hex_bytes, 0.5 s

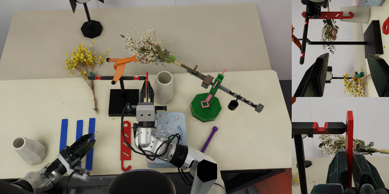R 1 656 382, 2 -27 96, 100 0 -2, 5. L -173 752 240, 71 1 70, -1 100 0, 49. Camera 864, 0 89 46, 100 1 0

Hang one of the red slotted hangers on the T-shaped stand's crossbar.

7FE730801800800800FFF800800800800800800683
